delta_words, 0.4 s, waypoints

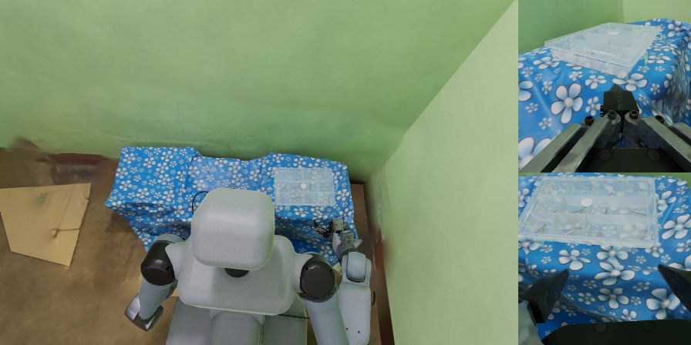R 325 1116 399, -13 59 80, 99 -2 17, 101. L 45 1168 477, 86 14 50, 48 11 -87, 0. Camera 1235, 2 87 49, 100 -3 0

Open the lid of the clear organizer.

L right 13 down 5 away 3 tipaway 1 cw 1
